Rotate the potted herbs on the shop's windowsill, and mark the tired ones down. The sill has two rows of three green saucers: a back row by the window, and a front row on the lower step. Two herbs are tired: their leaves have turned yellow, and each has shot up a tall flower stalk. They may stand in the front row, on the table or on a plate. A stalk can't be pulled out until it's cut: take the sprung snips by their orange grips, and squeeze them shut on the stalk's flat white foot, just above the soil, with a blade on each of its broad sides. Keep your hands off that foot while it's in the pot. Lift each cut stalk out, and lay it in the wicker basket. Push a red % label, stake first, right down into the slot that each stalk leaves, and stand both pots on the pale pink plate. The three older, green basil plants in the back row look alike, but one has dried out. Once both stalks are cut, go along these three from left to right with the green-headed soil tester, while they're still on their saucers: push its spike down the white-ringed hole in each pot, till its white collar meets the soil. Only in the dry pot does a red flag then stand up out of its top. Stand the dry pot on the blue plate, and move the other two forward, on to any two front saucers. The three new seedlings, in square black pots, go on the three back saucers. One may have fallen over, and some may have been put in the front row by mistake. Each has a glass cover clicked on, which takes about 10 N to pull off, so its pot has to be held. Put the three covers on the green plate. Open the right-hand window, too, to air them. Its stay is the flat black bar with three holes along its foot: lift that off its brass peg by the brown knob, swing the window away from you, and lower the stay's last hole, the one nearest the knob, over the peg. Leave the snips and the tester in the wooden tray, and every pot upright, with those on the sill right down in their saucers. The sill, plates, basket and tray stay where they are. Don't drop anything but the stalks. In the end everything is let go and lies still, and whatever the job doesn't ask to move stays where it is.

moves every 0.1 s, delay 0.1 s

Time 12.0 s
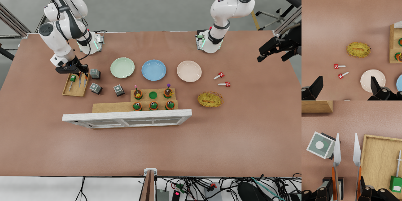C570 R376700368500599489400500493049e353564467 L611609328502600500400502498088e621564444

R544483502498498499500
R546485502498498499500
R547486502498498499500
R552487502499497499500
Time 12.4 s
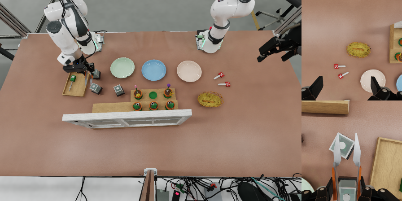C570 R388697368501599488401499488049e353564467 L611609328502600500400502498088e621564444

R545490502
R547493501500498499500
R549496500500498499500
R554498500500498499500
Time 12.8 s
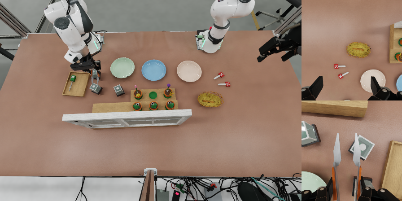C570 R400694368502599487401500483049e354564466 L611609328502600500400502498088e621564444

R546500499
R548502499500498500500
R549503499500498500500
R555503499500498499500
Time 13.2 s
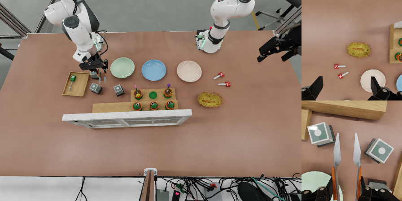C570 R412694369502599487402499478049e357564461 L611609328502600500400502498088e621564444

R548503499500499499500
R549505499500498499500
R550507498500498499500
R555508499500498499500
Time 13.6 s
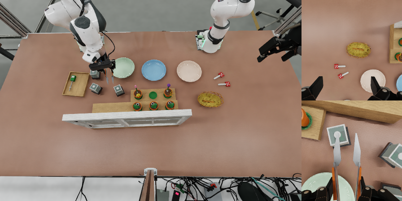C570 R424694369502599488403499474049e362563455 L611609328502600500400502498088e621564444

R548507499
R549511498499499499500
R550514498499498499500
R553516498498497498500
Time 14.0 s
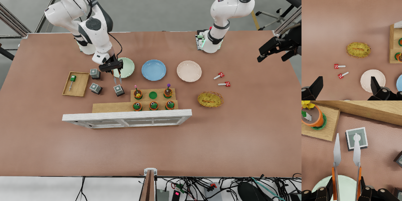C570 R436697369503599489405499470049e368564449 L611609328502600500400502498088e621564444

R546514497498498499500
R541517497498498499500
R536518496497498500500
R533517495497498500500
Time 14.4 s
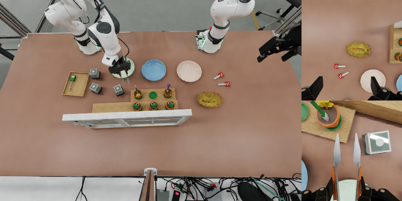C570 R447701370504599491406501466049e375566442 L611609328502600500400502498088e621564444

R525513496497499500500
R521513496496499500500
R517512496496499500500
R515511496496499500500
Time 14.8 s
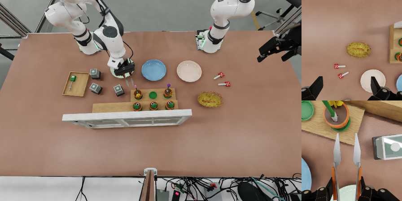C570 R452706370505600492407501464049e379568436 L611609328502600500400502498088e621564444

R514510497496499500500
R514510497496500500500
R514509498496500500500
R514509498496500500500
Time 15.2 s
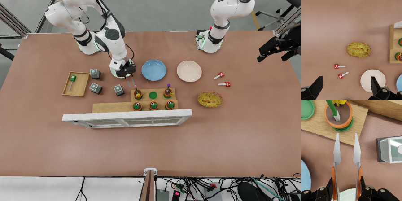C570 R454709370505600492407501463049e381569434 L611609328502600500400502498088e621564444

R514509498496499500500
R512506498496500500500
R511504498496500500500
R509501497495500500500
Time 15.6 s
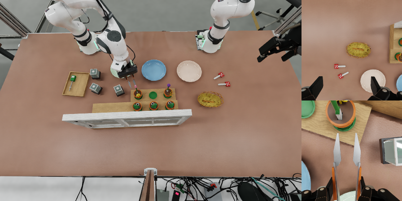C570 R455711370504600492407501462049e383570432 L611609328502600500400502498088e621564444

R509500497495500499500
R508500498496501499500
R508500499496501500500
R505501499497501500500
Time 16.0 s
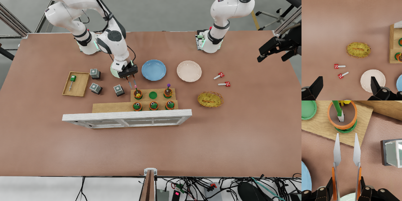C570 R457711369505599491407501462049e383570432 L611609328502600500400502498088e621564444

R503501499
R501500498
R499500497
R499500498
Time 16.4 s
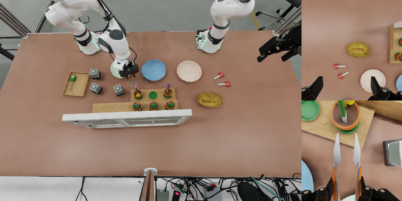C570 R458712369505599489407500463049e384571432 L611609328502600500400502498088e621564444

hold
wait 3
R504501495
R508503490
R509504488
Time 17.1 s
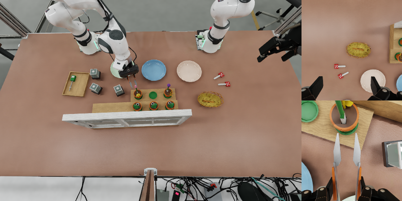C570 R458711368505599488407500463049e384571431 L611609328502600500400502498088e621564444

R508505488
R505504492
R502503496
hold
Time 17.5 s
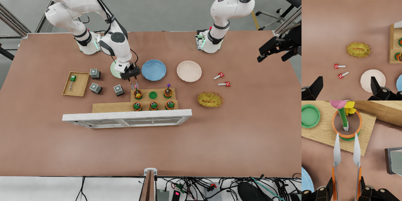C570 R461713365506599488407501463049e386572429 L611609328502600500400502498088e621564444

hold
R498499500
R498499500
R499499498
R499499497
R500499495
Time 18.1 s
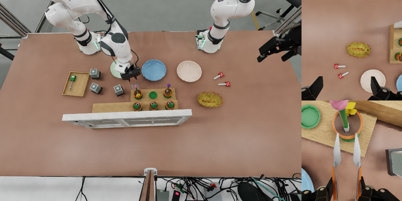C570 R461713365506599488407501463049e387573428 L611609328502600500400502498088e621564444

R500499494
R501500494
R501501493
R502502492
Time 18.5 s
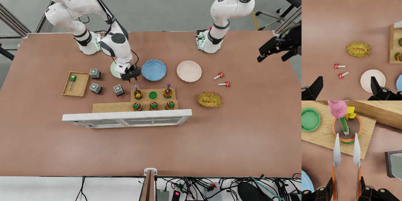C570 R461712364505599488407501464049e387573428 L611609328502600500400502498088e621564444

R502502491
R502502490
R502502490
R501501492
